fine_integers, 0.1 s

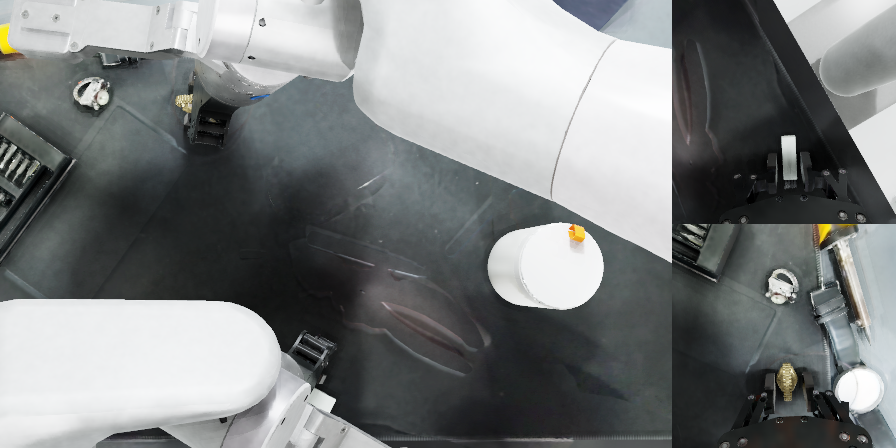R 442 68 23, 3 25 -97, 99 -13 -1, 26. L 204 -9 13, -13 -22 -97, -86 51 -1, 23. Camera 297 18 726, 6 -8 -100, -3 -100 8
44224,6833,2267,-22174,-19512,-2799,2602,20365,-886,1347,14409,-25309,1948,2268

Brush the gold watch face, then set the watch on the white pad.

44223,6833,2267,-22181,-19527,-2819,2212,20365,-886,1348,14404,-25309,1951,1865
